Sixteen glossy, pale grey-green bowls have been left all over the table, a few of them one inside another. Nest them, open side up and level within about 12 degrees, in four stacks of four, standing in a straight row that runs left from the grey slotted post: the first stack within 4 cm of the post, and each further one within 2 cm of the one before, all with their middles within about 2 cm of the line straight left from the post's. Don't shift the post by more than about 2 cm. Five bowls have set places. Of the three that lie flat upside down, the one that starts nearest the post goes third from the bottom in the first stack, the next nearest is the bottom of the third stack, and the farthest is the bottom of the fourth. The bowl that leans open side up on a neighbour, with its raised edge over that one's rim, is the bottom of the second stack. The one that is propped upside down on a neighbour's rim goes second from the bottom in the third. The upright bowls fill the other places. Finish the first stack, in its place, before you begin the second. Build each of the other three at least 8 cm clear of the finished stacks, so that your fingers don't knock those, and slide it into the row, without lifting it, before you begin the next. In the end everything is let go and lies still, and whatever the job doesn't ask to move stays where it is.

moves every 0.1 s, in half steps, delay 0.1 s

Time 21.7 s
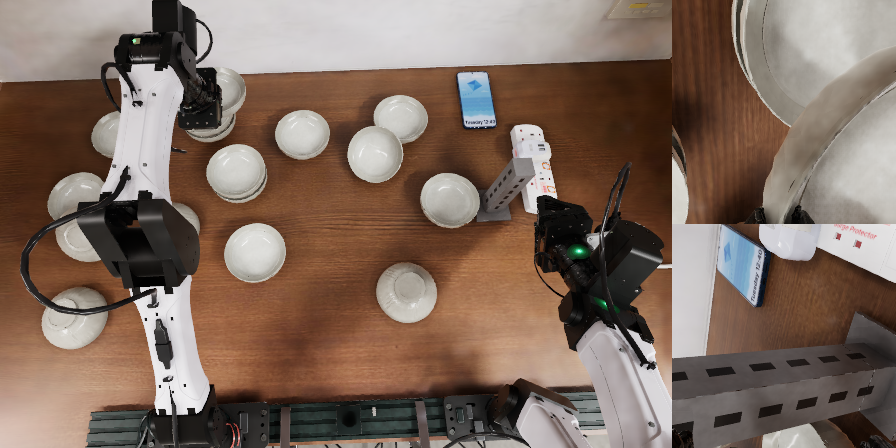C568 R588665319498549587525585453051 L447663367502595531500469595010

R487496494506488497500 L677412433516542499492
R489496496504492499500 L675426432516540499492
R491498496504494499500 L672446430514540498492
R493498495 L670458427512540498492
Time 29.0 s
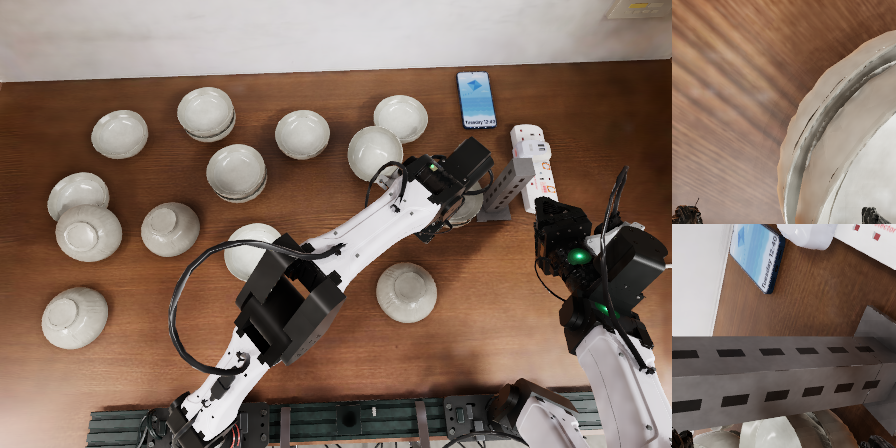C568 R587664319494547588528586456051 L544681323519596520567472569052

L491414451504522509500
L478420414502534520500
L472418393502544524500
L467432386503548526500
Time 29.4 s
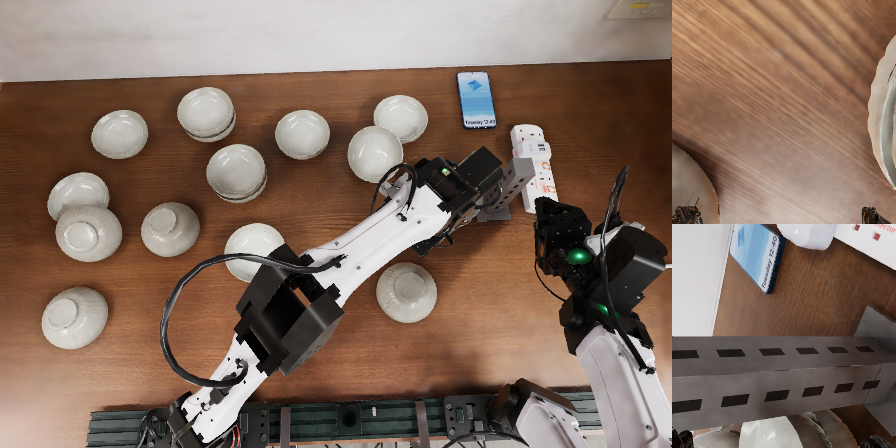C568 R587664319494547588528586456051 L540676309507599513579487559052

L459456385501548528500
L464472413500538522500
L468478437501530518500
L481474471503518508500
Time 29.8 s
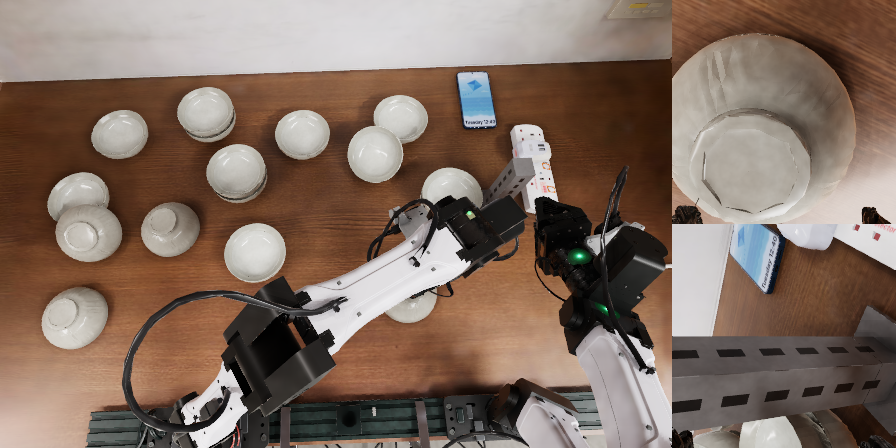C568 R587664319494547588528586456051 L535674291493599508591503540052

L488470492506510501500
L494468501506506497500
L494468501505504495500
L496468501505502495500
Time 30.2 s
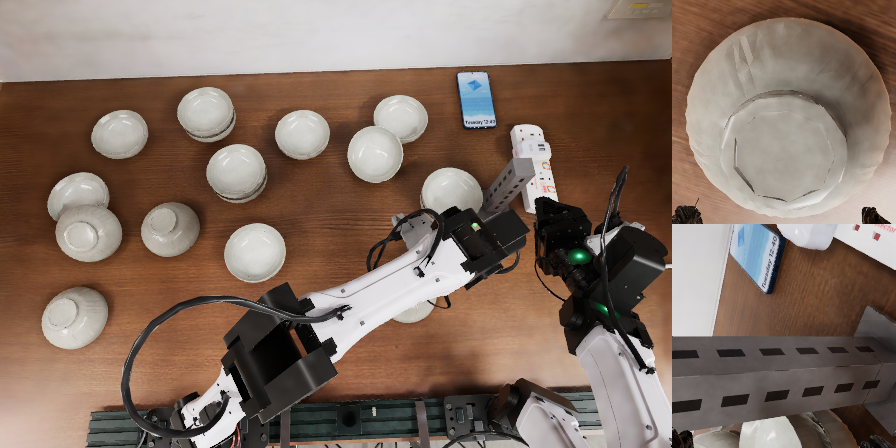C568 R587664319494547588528586456051 L534674289491599509593506537052

L496468501505502495500
L498472502505502495500
L498482500
L500496500
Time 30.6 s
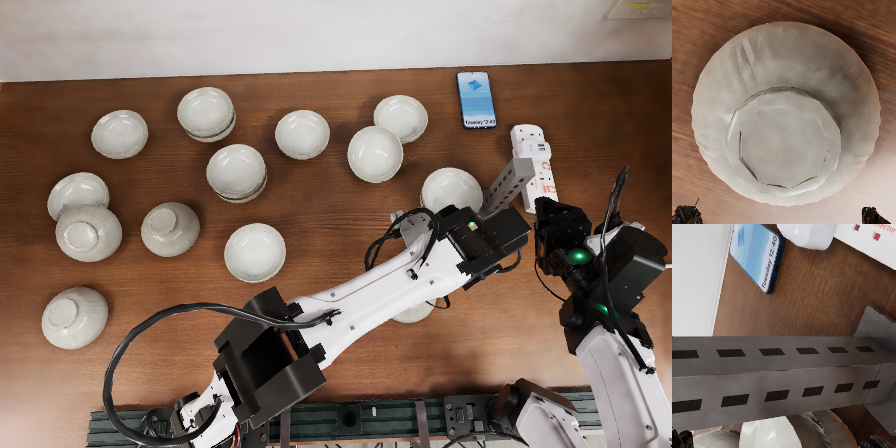C568 R587664319494547588528586456051 L533670290494599512593502536052

hold
L500504498
L500504498
L500504498
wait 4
L500502500498500500524
L500502500498500500524
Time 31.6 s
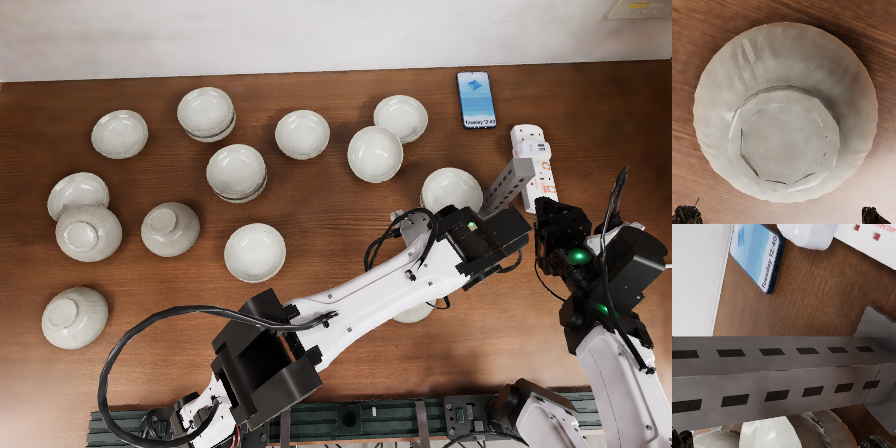C568 R587664319494547588528586456051 L533670290493599511593502536065

L500502500500500500512
hold
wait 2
L500520500
L500538500
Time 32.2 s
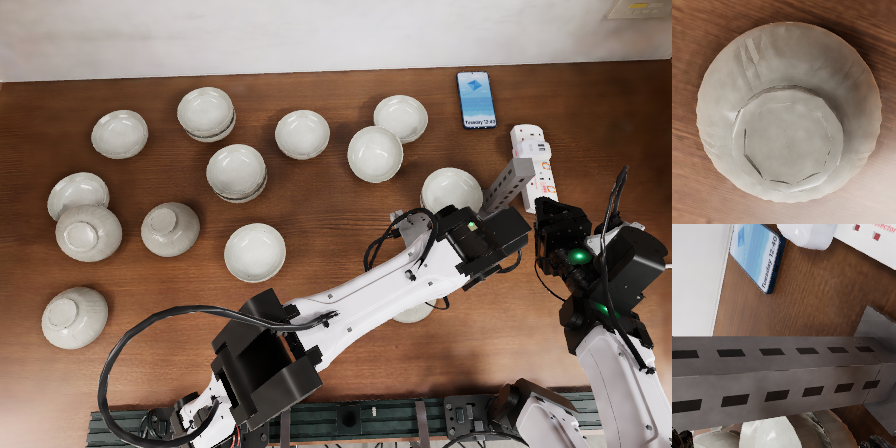C568 R587664319494547588528586456051 L533671289492599511593503536076

L500554498
L502558498
L500556500
L500554502
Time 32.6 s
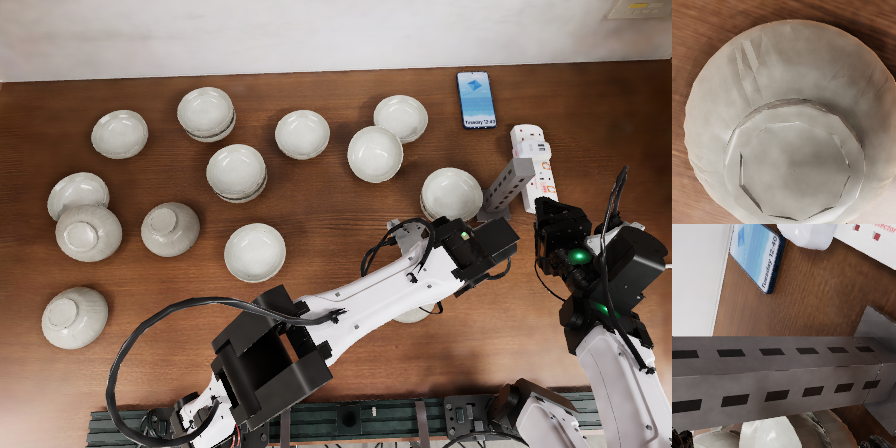C568 R587664319494547588528586456051 L532679289493599511593503536076

L498546502
L496540503
L498530502
L499522504
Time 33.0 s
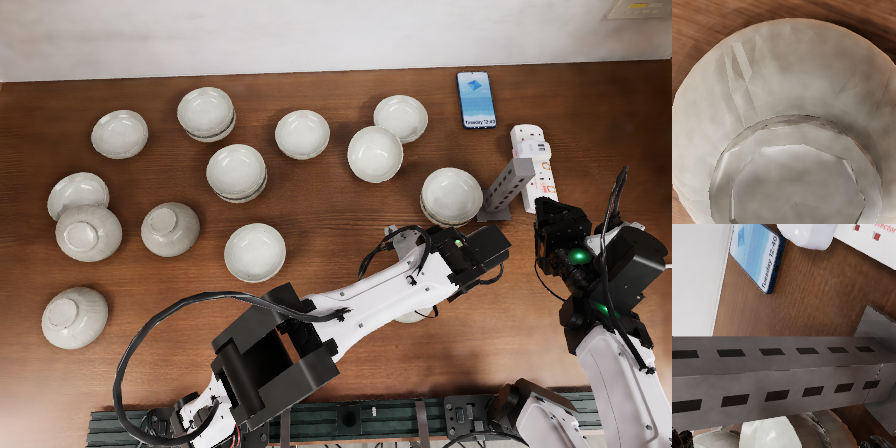C568 R587664319494547588528586456051 L532683289494599511593502536076

L499520504
L501520504
L499520504
L499520504
L498516502
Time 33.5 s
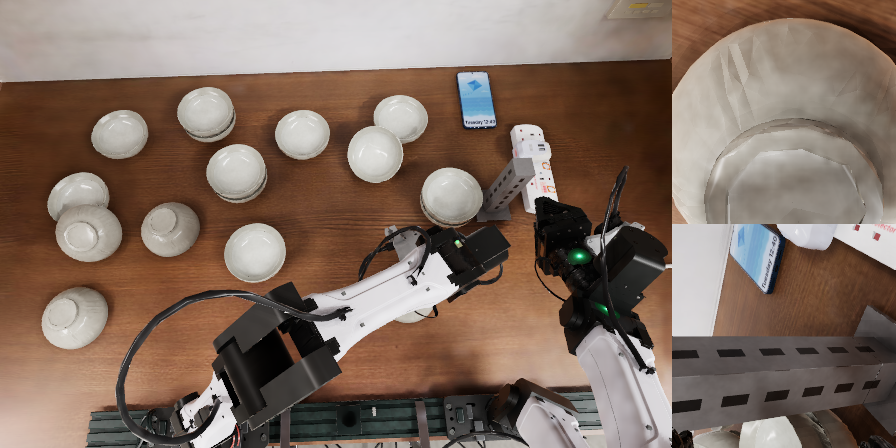C568 R587664319494547588528586456051 L532685289493599511593502536076

L498508502
L498502502
L501500504
hold
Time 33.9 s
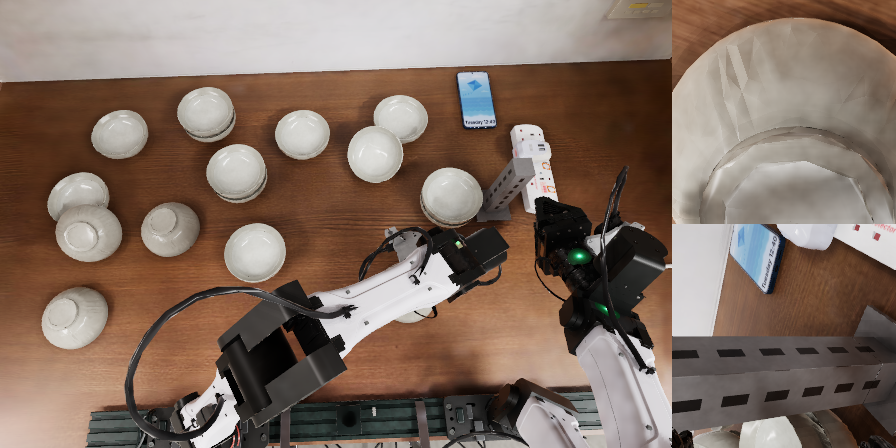C568 R587664319494547588528586456051 L532686289493599511593503536076

L500500502500500500460
L500498502500500498460
L500498498498500500460
L499502496498500500460
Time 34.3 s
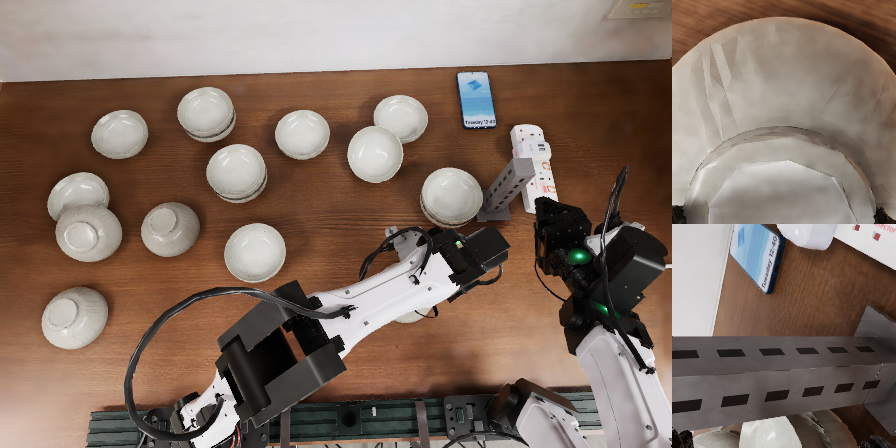C568 R587664319494547588528586456051 L533686289493599511593502536057

R496498499502496498500 L500496498498500500460
R491496497503492495500 L498488500
R479490496510480490500 L498464513497496492490
R467484496517468483500 L496440525498494486490
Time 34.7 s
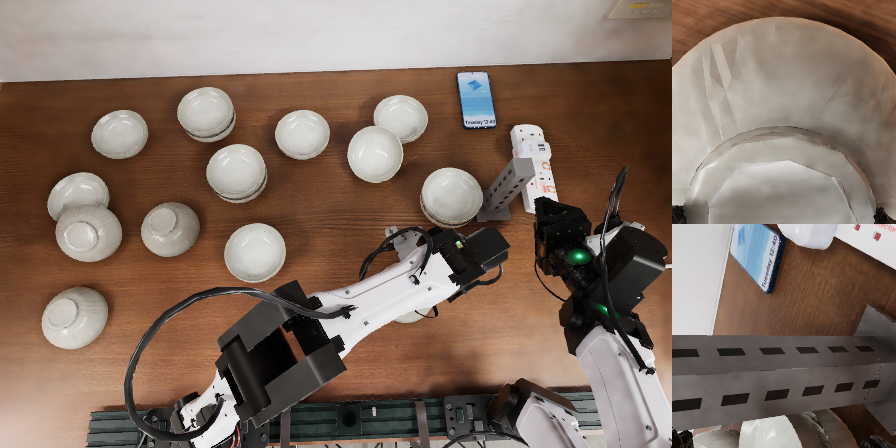C568 R586664319492546589530586458051 L532685289492599511593503535057

R450478493526454475500 L494412548496488468490
R437474489533444468500 L498382569497484452490
R426470487540434460500 L499360584497480429490
R420468484543430458500 L502352589499480415490
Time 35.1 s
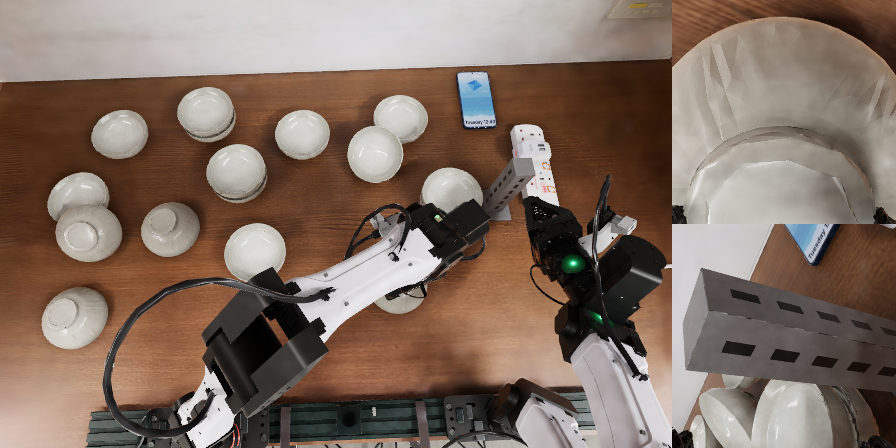C568 R579660319477533592549585482051 L528678298505600506589493545057

R418470482547430455500 L500370577499484405490
R417476480547430455500 L492398556495490405490
R415482479549432457500 L495418540497500405490
R415480477551432456500 L497418531501506402490
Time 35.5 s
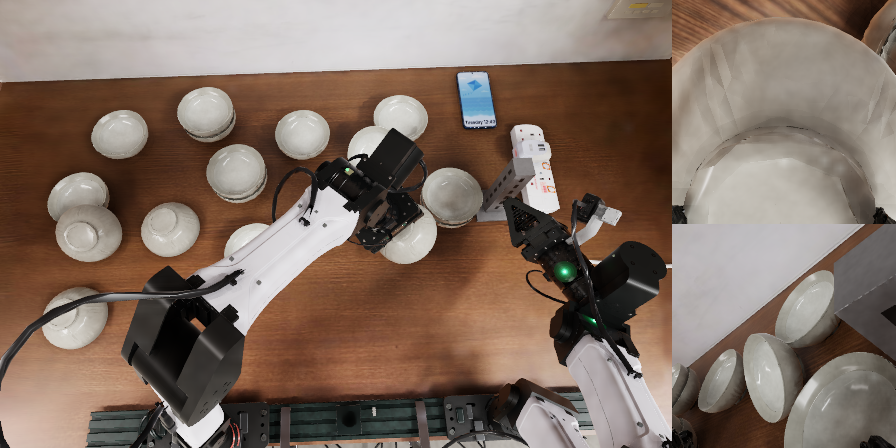C568 R570653319454516587568570523051 L526666316549586515569452554057

R412482473551432458500 L498414523507516405490
R414480475555434457500 L499408518511520406490
R418478476558438459500 L500406512518528411490
R421474478560440461500 L497408507521532417490
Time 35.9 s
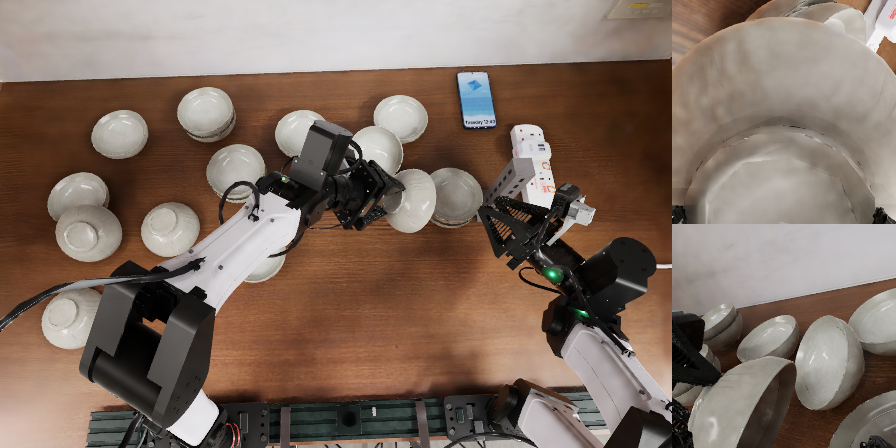C568 R557649317431506572567543561051 L525659327583552522539419543057

R432470482559446465500 L494418501526538428490
R443468486555452470500 L492442499526542440490
R457476489545462478500 L489466494522544455490
R466480494537470481500 L488474492521542468490
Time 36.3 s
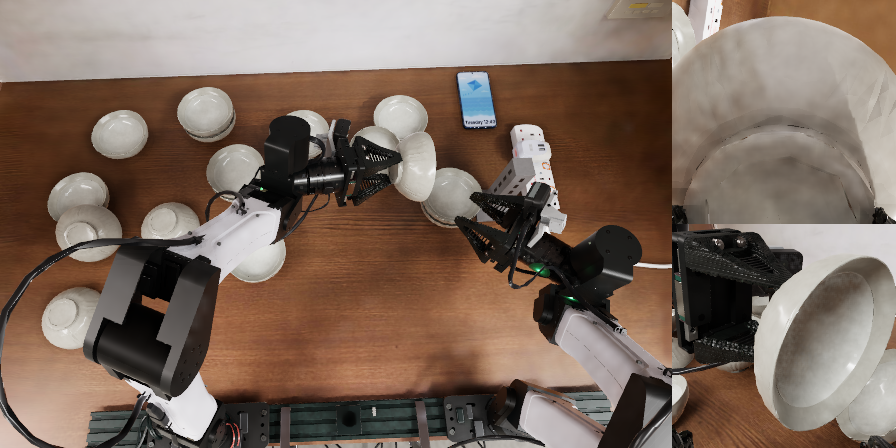C568 R548645315416501554554514583051 L524648333597514518511402516057

R479486498522480488500 L490472490518536478490
R488488500515488493500 L493462495520530484490
R494492501508492497500 L493452497516522489490
R494494503504494499500 L493454497513516492490
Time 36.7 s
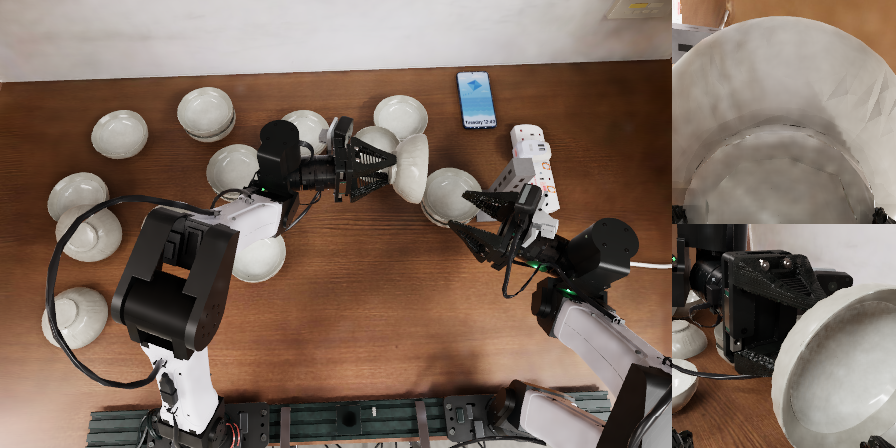C568 R546644314413500549549504587051 L523649332600504506504400509057

R495494505504496499500 L493460497509510494490
R495496505 L496464501509508496490
R497494505 L494466503509506496490
R499494504 L495466505509506496490
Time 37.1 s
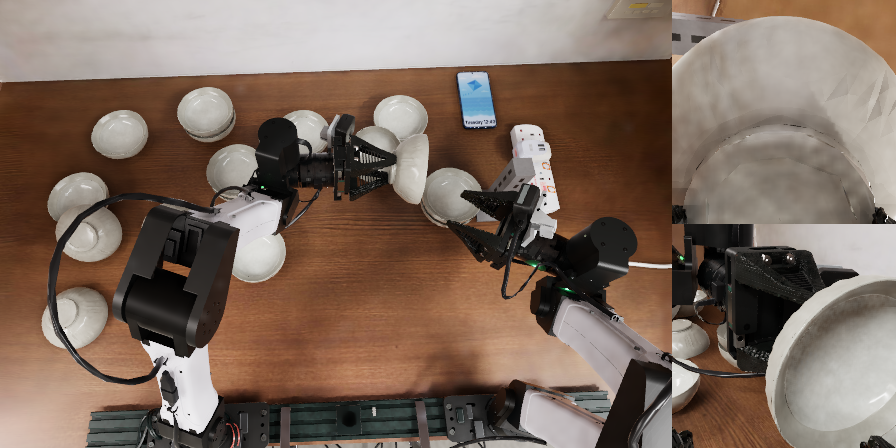C568 R545644314412500547547503588051 L523648332600503503503400507057

R500496502 L494472503508504497490
L496480501
L500488498
L500490500
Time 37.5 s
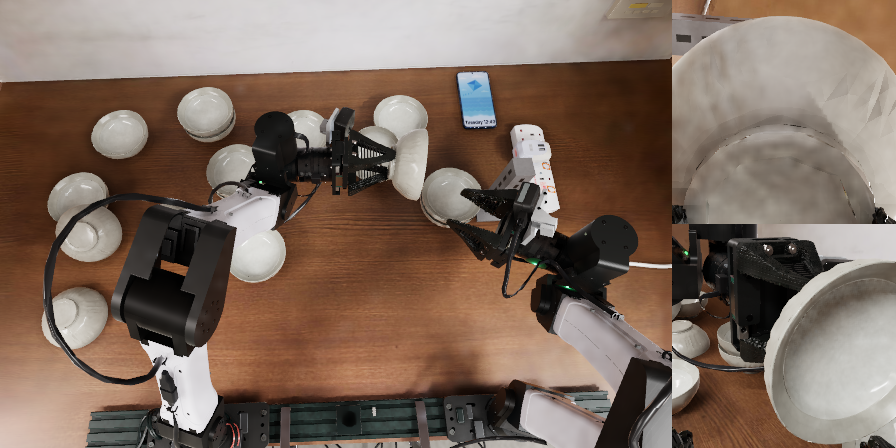C568 R545643314412500547547502588051 L523645332600502501502400505057

L500490500
L500492500
L500494500
L500494500
L500494500
L500494500
L500494500
L500494500
L500494500
L500494500
L500496500
L500496500
L500496500
L500496500
L500496500
hold
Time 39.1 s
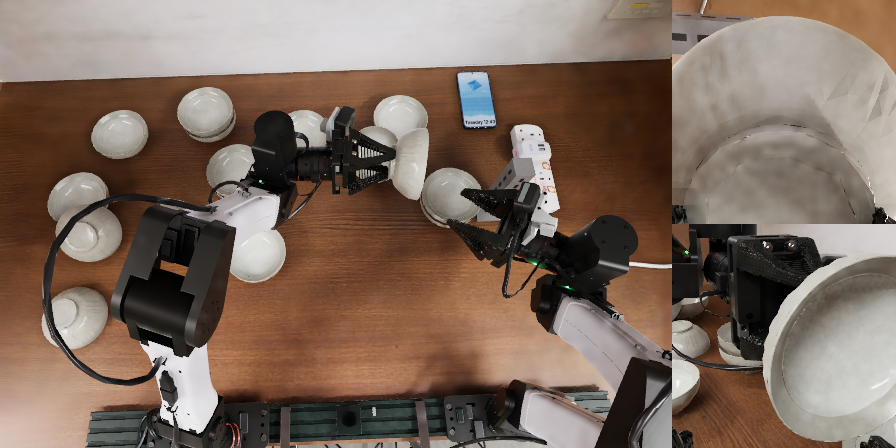C568 R545643314412500547547502588051 L523645332600502501502400504057

hold
hold
R485502507
R470506516
R457508522
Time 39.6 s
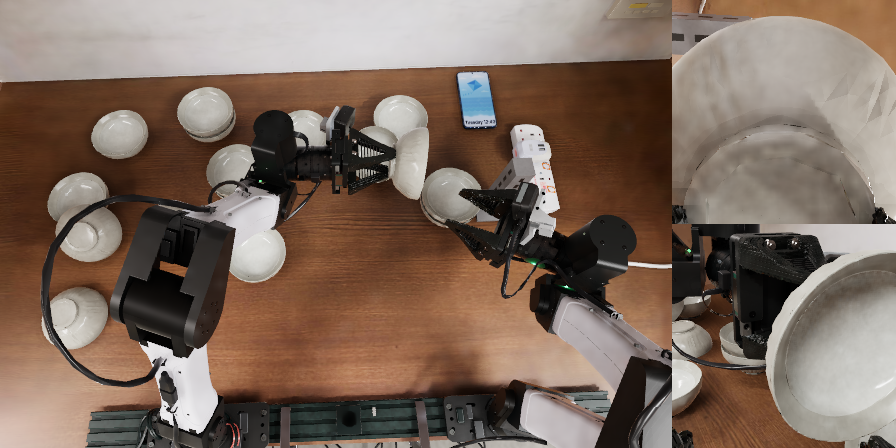C568 R543644314410499544544502590051 L523644332600501501501400504057

R457508532500504500500
R458506538
R460508540500508500500
R464504535500508500500
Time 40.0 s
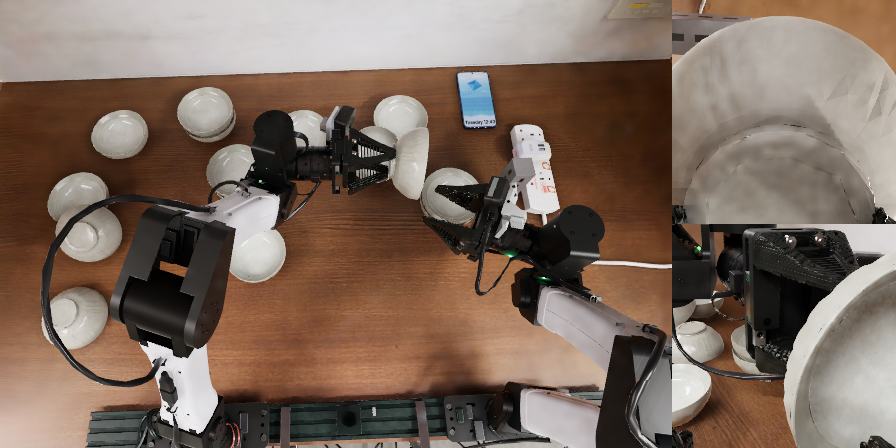C568 R534646317409500542542502591051 L523644332600501501501400504057

R467502532500510500500
R476498527500510500500
R484498523500510500500
R493498519500508500500
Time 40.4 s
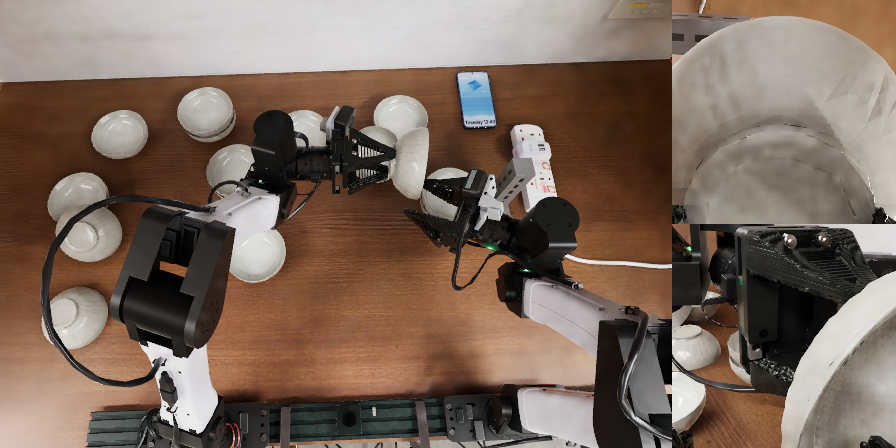C568 R529646320410500543543502590051 L523644332600501501501400504057

R499498514500506500500
R500498512500506500500
R499498508
R499500508
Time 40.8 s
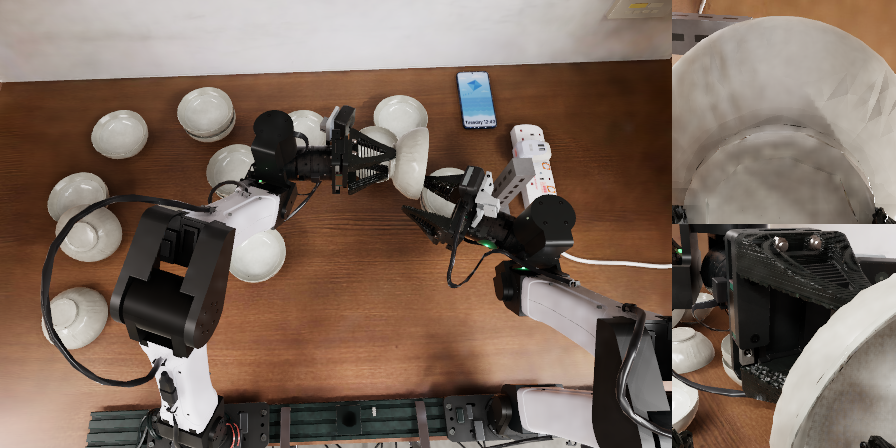C568 R529646321410500544544502590051 L523644332600501501501400504057

R501500508
R501500506
R501500504
hold
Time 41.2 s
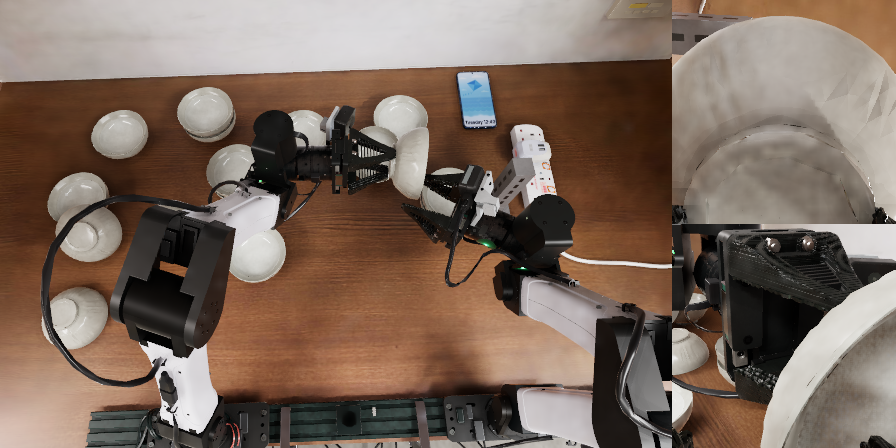C568 R529646322411500545545502589051 L523644332600501501501400504057

hold
R500500500500500500460
R500500500500500500460
R500500500500500500470
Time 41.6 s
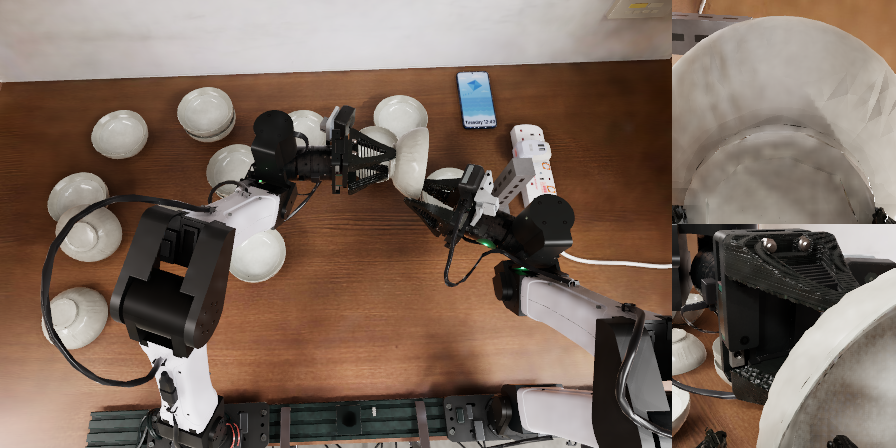C568 R529646322411500546546502589012 L523644332600501501501400504057

R500500500500500500488
R500500500500500500490
R500500500500500500490
R500500500500500500490
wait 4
L500500500500500500514
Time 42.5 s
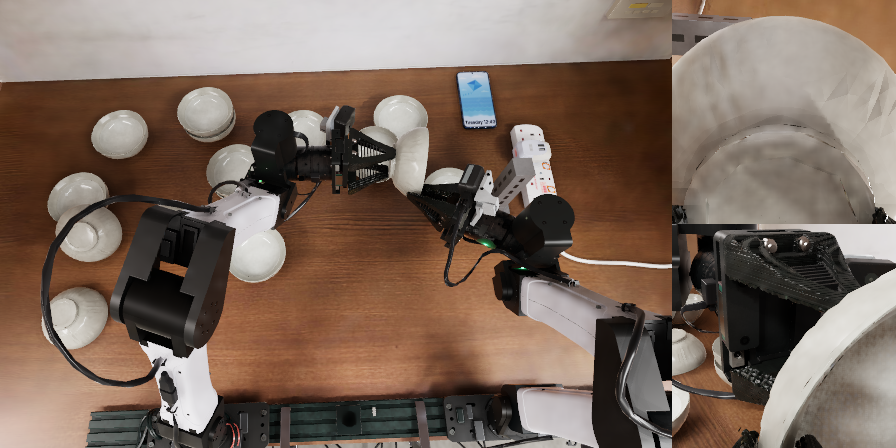C568 R529646322411500546546502589011 L523644332600501501501400504057

L500500500500500500509
L490500502500498500507
L480502502
R504500499502502498490 L456508504492488503500
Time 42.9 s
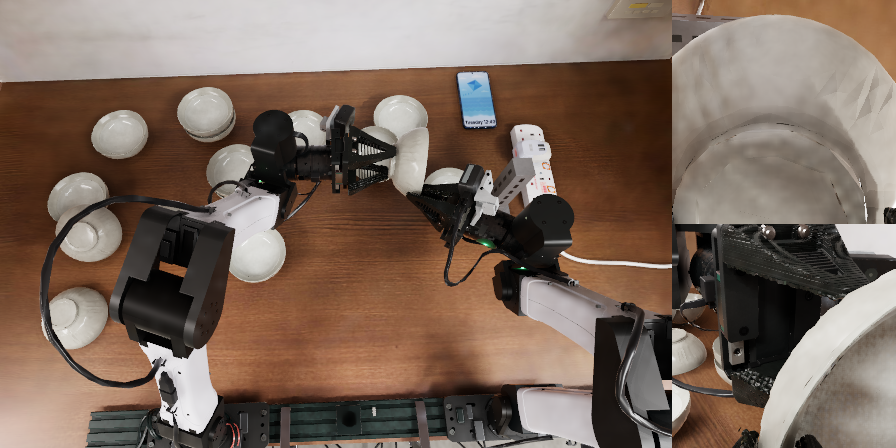C568 R529646322411500546546502589011 L522643332600501501501400503065

R506502501501506496490 L434514506487480506500
R516506501504514487490 L406522507478466512500
R525502502510520478490 L393532505472454515500
R537498501520526462490 L385544505469442522500
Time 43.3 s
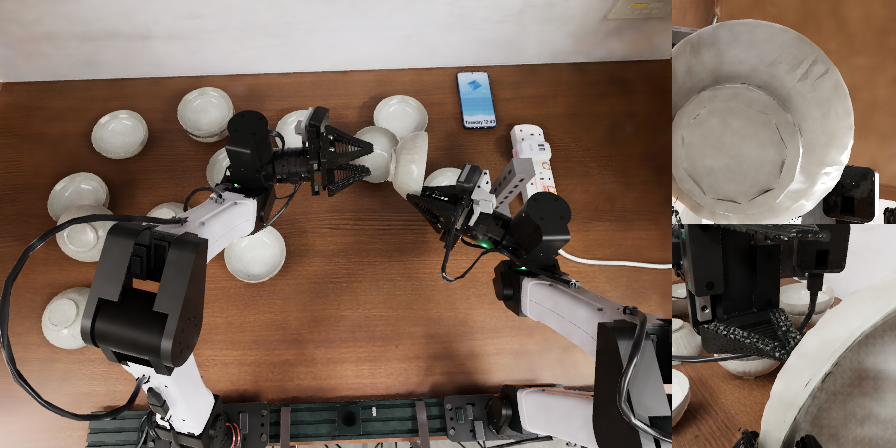C568 R530650322413507549550507586011 L509644333599507516505401514065

R547498502526530451490 L383550507467434528500
R554498508529528436490 L381554507466432537500
R560494516531524425490 L378556510465432543500
R565488523531514413490 L374560511464434549500
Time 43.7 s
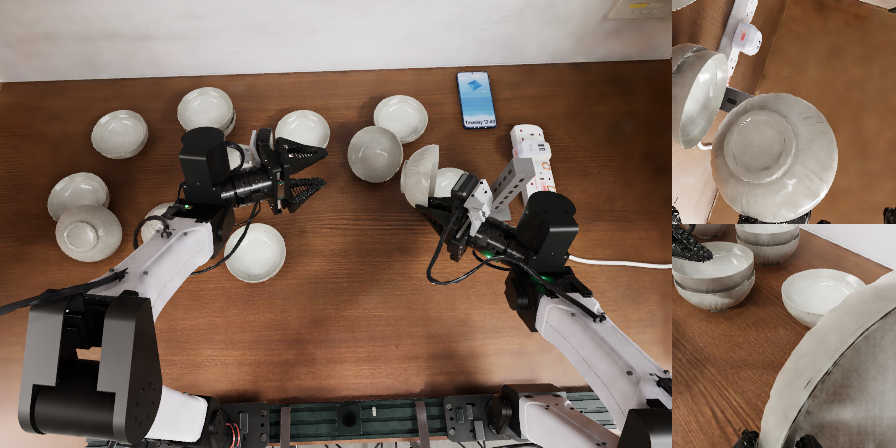C568 R536655320426533558561497579011 L490648332585530543512409539065

R565486525530506407490 L372566509463438553500
R565488525527494402490 L370564509460442558500
R565492523521486401490 L367550516462446562500
R560494520513474402490 L363538519463454564500
